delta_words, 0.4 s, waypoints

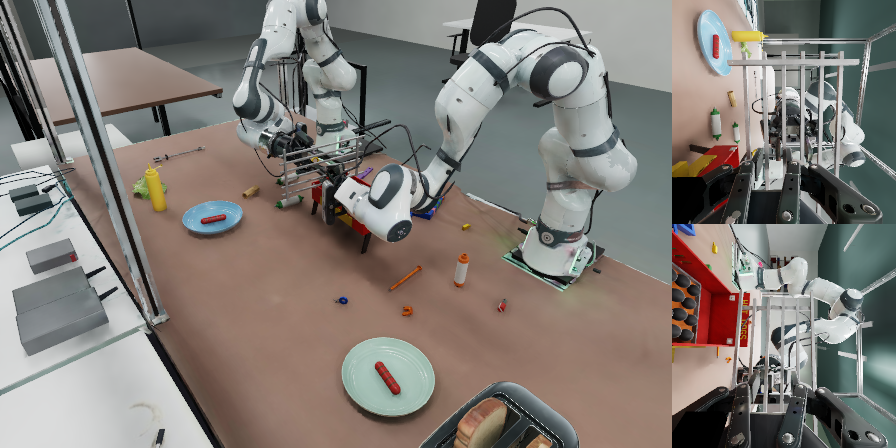R -50 536 1162, 75 1 -66, 1 -100 0, 41. L -34 564 1126, -53 0 85, 0 -100 0, 29. Camera 806, 0 55 84, 100 0 0

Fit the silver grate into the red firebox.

R left 2 down 5 near 12 tipnear 1 cw 2 tipright 1 close 1 L right 0 tipaway 0 close 29
